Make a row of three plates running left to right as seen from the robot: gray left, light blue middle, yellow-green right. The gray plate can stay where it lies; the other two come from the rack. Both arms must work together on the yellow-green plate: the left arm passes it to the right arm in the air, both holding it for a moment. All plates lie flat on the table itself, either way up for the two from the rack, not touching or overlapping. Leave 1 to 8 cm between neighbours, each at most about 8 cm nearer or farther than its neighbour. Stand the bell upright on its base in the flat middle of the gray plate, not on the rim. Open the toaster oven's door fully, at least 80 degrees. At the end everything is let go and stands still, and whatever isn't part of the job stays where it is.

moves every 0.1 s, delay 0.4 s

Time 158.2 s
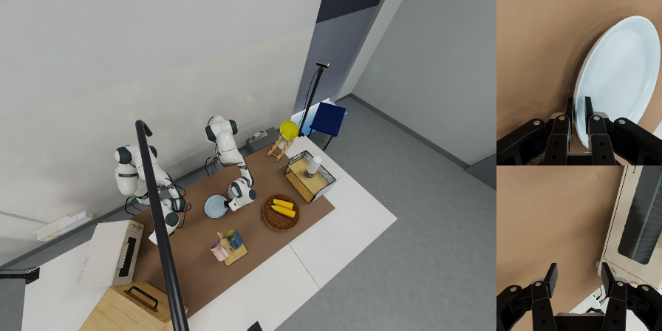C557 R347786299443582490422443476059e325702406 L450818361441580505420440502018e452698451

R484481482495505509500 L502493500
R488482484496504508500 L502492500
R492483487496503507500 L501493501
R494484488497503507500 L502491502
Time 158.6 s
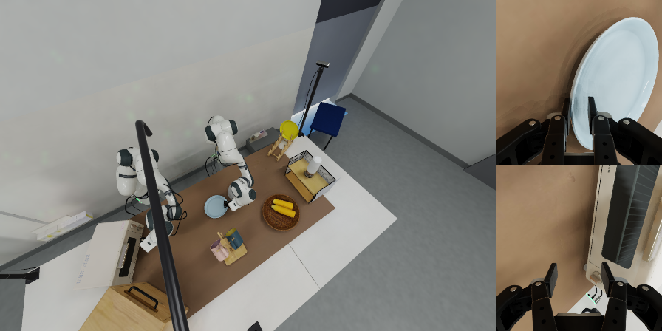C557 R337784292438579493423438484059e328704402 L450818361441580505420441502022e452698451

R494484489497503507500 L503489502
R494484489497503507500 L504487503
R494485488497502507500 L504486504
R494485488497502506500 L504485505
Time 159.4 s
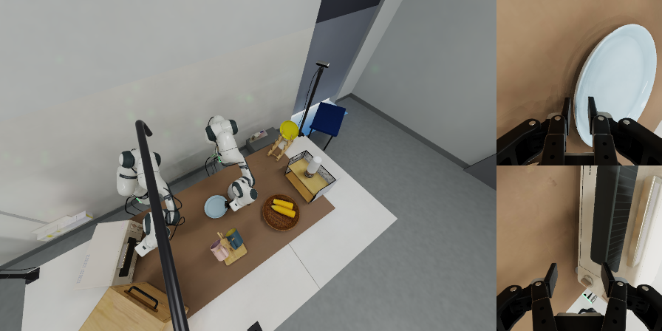C557 R332782288435575495425434489059e330707400 L453816359441581503419441502022e453698451

R501487494497501505500 L498491507
R501487494497501505500 L498491507
R501489494498501505500 L499492506
R500492496498501503500 L500494505
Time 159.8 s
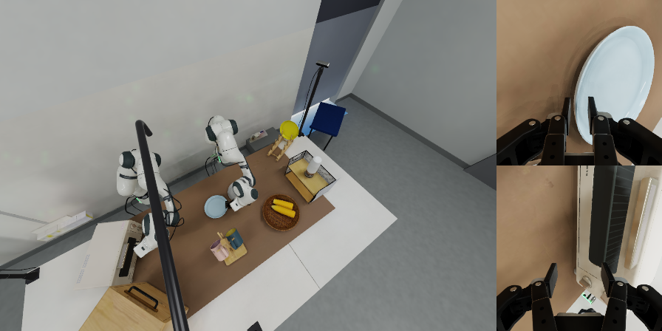C557 R331782287434575495425434490059e331707399 L453815359441580503420441502022e453698451

R500496497 L500497504
L500500503
L499502502
L499503502
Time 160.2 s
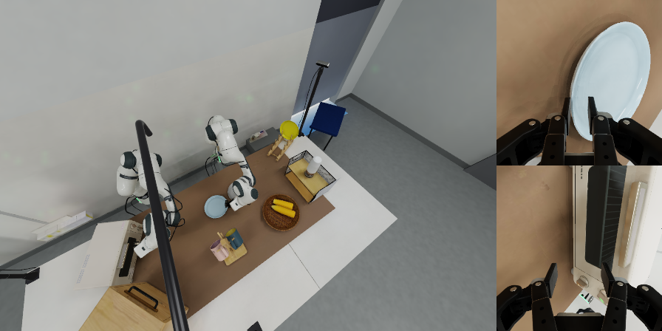C557 R331779286432573494428432491060e332708399 L453813360440580504420440503022e453697452

L499502502
hold
hold
hold
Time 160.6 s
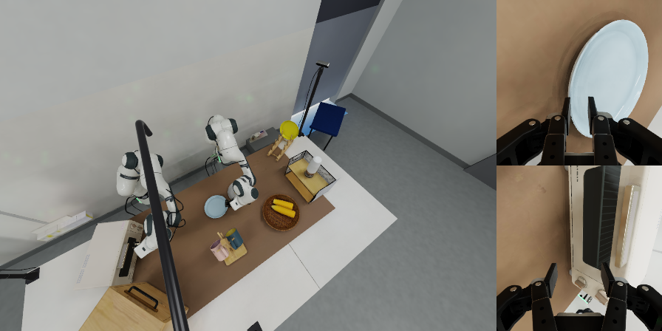C557 R331778285430572494429430492060e333710399 L453812360440580505420440503022e453697452

hold
hold
hold
hold
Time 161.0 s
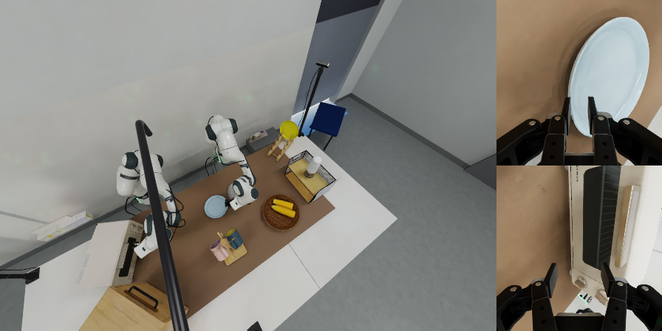C557 R331778285430572494429430492060e333710399 L453812361440580505420440503022e453697452

hold
L500501498
L500501498
L500501498
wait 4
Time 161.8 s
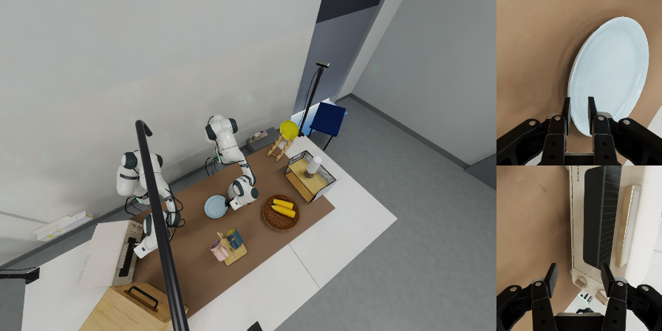C557 R331778285431572494428431492060e333709398 L453812361440580505420440503022e453697452

R498501500500500504500 L502496499
R496501499499500506500 L505492499
R490500497499500514495 L513482499
R485499494498500520495 L521473500
R482498491497500526494 L528469508501499498500
R481497488496500529500 L531469516503498497500
R481495486495500531500 L531473527504497495500
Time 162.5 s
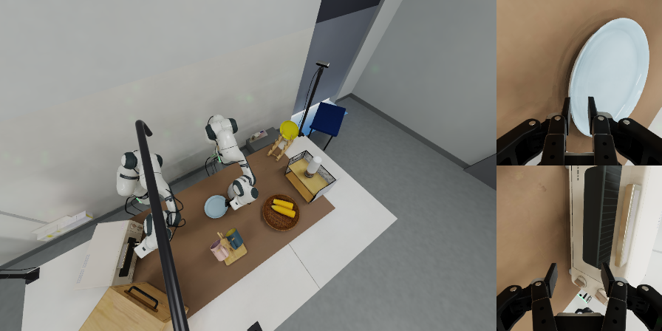C557 R331778286430571494430430491059e333710398 L454812361440580504420440503022e453696453

R482494486495500532500 L530477535506496494500
R482494486495500533500 L528481541507495494500
R483493486496500533500 L527482544507494493500
R479494486496500528500 L526482545507493493500
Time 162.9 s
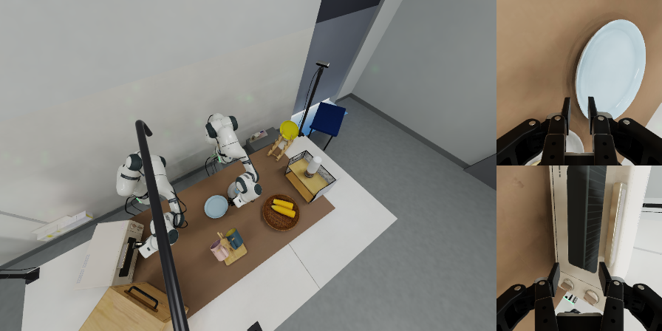C557 R325778285417555493445417492053e337715398 L461805362442582502418442503022e453694456

R475495487496501524500 L526482546507493493500
R472495488497501520500 L526482545507492493500
R470495491498501514500 L527482545506492493505
R470497492498500509500 L527482544506492492505
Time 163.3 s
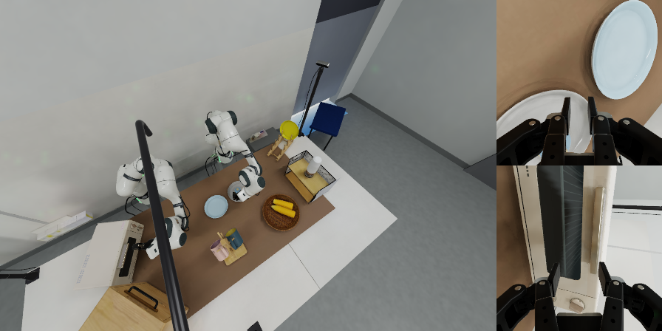C557 R319778283405529490471404494053e344726398 L471800371448585502415448498022e452690463

R472498492499499504500 L527483544506493492505
R479498492499498502460 L527483543506493492500
R486498493498498501460 L527483542506492492500
R492498494498498501460 L527484542506492492500
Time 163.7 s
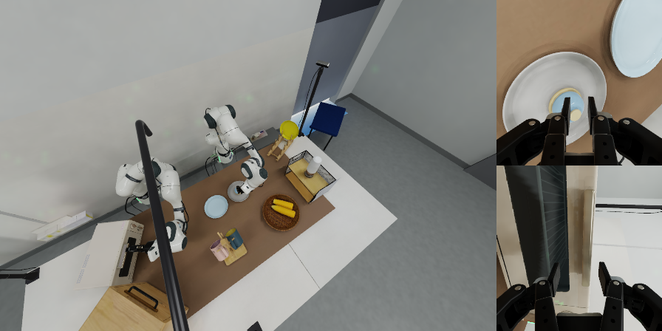C557 R312777281401512492488401497053e348735397 L480796383454589503411454491024e450686472

R495498495498498501463 L527484542506492492500
R496503495499498499479 L527483542506492492500
R496507495500498499485 L527483541506492492500
R496507495500498499485 L527483542506492492500
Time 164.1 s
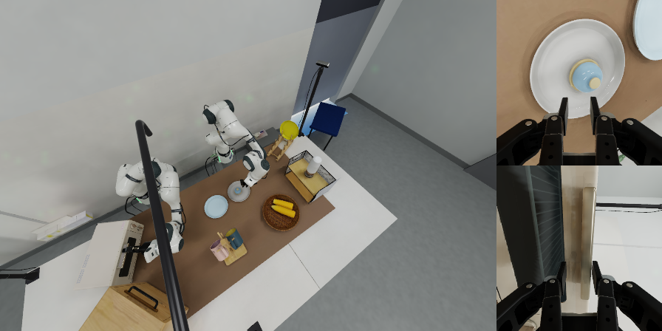C557 R307776280401509492491400497029e348735397 L488791395461592504409462485027e447683480

R496507495500498499485 L527483542506492492500
R496507495 L527483542505492493500
R496507498 L527483542505492493505
R495507500500497499490 L527483542506492493505
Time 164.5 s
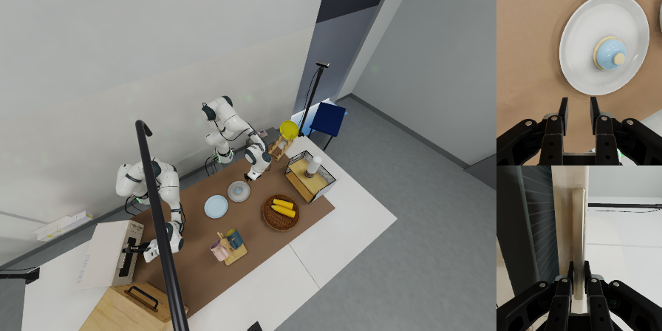C557 R307775280401508492492400498015e348735397 L497787406469595505407470478027e445681487

R494507502500496499490 L526483542506492493505
R493507506500494499490 L526483542506492493500
R492507511500493499490 L526483542506491493500
R491508515500493498490 L526483543506491493500
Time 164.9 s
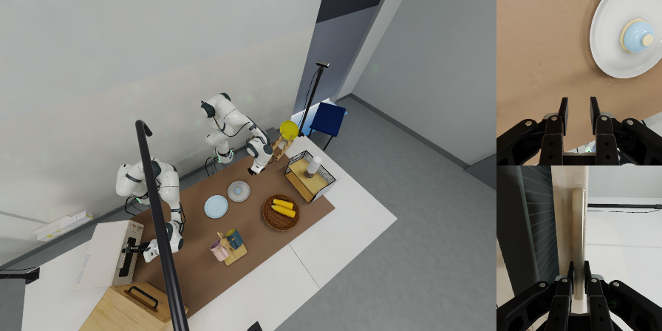C557 R306775280401508491492400498015e348735398 L506783417476597506406478472029e442680493

R490508518500494498490 L526482543506491493500
R488507521501496498490 L526482543506492493500
R486507523501498498490 L526482542506492493500
R486506523 L526483542506492493500
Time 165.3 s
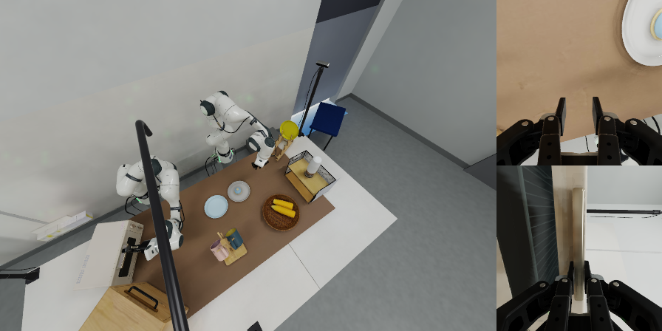C557 R306775280401507485493400498014e348735402 L515779428483598508407487466032e439680498

R486506523501503497490 L526483542506491493500
R486507522502504497490 L526483541506491493500
R485507522502505497490 L527483541506491493505
R485506522502506498490 L528483541506491492505
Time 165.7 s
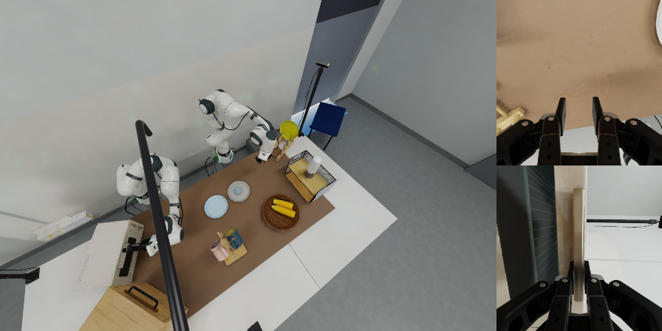C557 R307775280403507476494400498014e347734408 L524775440490599511408495461032e437680502

R485506522502506498490 L529483540505491492505
R485506522502506498490 L530482539505491492500
R485507522502506498490 L532481539505491491500
R485507522502506498490 L534481538505492491500
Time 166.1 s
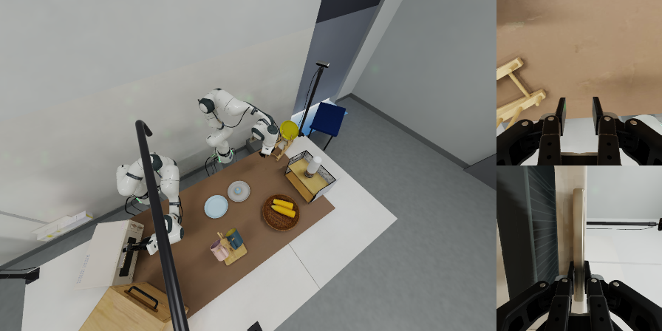C557 R307775280404507474494400498014e346734410 L532771452497599515411504455035e435680505

R485506522502506498490 L535481537504492491500
R485506522502506498490 L535481537504491491500
R485506522502506498490 L535482537504491491500
R485506522502506498490 L535482538505491491500
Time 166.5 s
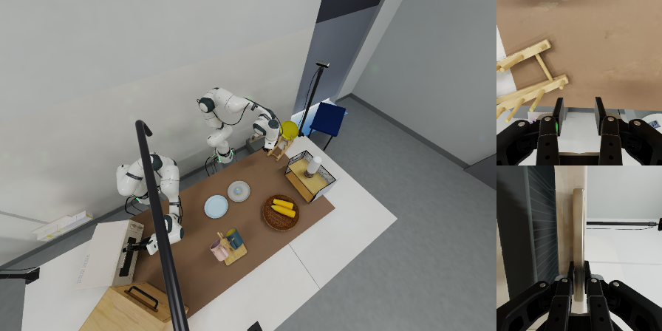C557 R307775280404507474494400498014e346734410 L540767464503598519414512450037e433680507

R485506522502506498490 L535481538505491491500
R485506522502506498490 L535481538505491491500
R485506522502506498490 L536482538505491491505
R485506522502506498490 L537482538505491492505
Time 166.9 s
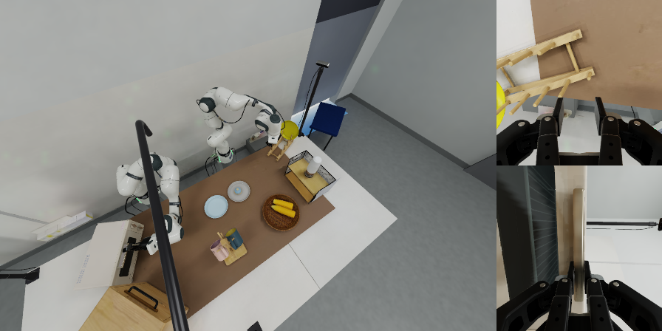C557 R307775280404507474494400498014e346734410 L548763475510597522418520446037e433680508

R485506522502506498490 L538483538505491492505
R485506522502506498490 L539483539505491492500
R485506522502506498490 L540484539505491492500
R485506522502506498490 L540484539506491492500
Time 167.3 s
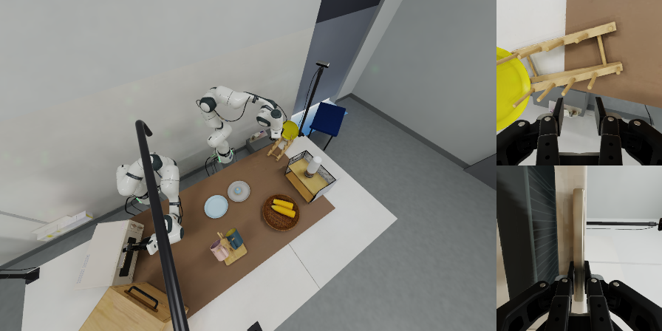C557 R307775280404507474494400498014e346734410 L556758486516595526423529443040e433680508

R485507522502506498490 L541484539506491491500
R485506522502506498490 L541483539506490491500
R485506522502506498490 L540483539506490492500
R485506522502506498490 L540483540506490492500
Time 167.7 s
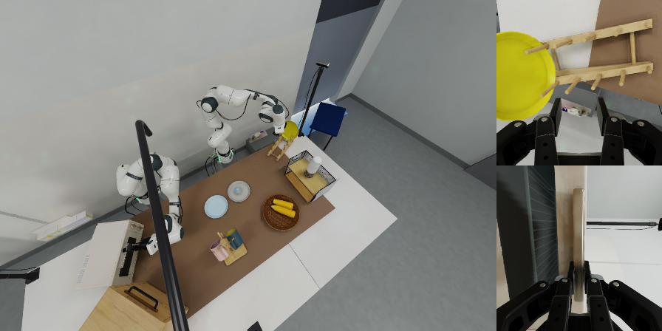C557 R307775280404507474494400498014e346734410 L564754497522593529429536439042e434680508

R485506522502506498490 L541483541506491492500
R485506522502506498490 L541483540506491491500
R485506522502506498490 L532487529505492494500
R485506522502506498490 L529493527504493494504
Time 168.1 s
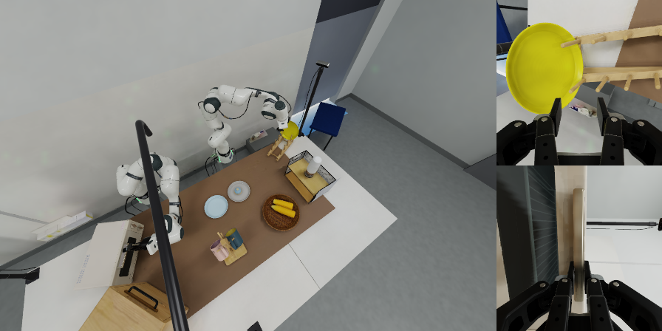C557 R307775280404507474494400498014e346734410 L573750508527590534436543437042e437680507

R485506522502506498490 L528496525504493495500
R485506522502506498490 L528499526504493495500
R485506522502506498490 L526499525504494496500
R485506522502506498490 L523498520504494496500
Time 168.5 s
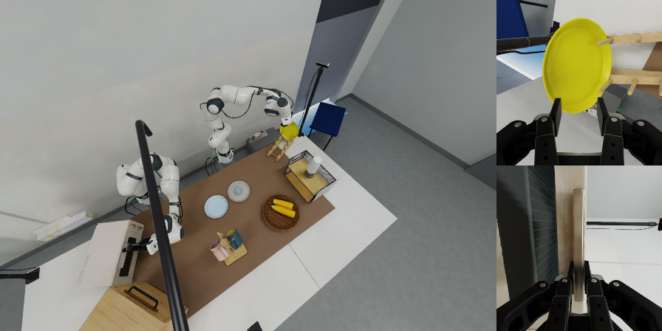C557 R307775280404507474494400498014e346734410 L581747518531587538442549435042e441680505

R485506522502506498490 L519500516504495497500
R485506522502506498490 L516502513503496498500
R485506522502506498490 L514504511503496498500
R485506522502506498490 L514504511503496498500
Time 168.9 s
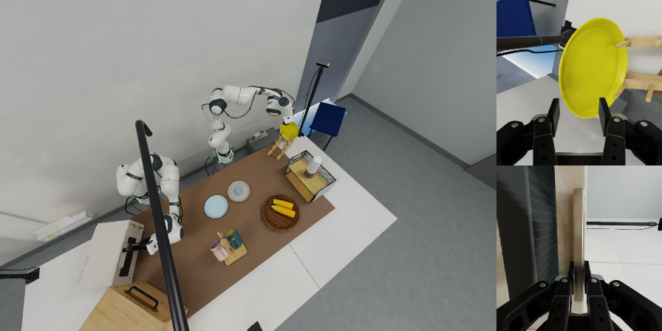C557 R307775280404507474494400498014e346734410 L586747524533585540446552434046e445680504

R485507522502506498490 L513505510502496498500
R485506522502506498490 L512505510502496498500
R485506522502506498490 L511504509502497499500
R485506522502506498490 L510502508502497499500
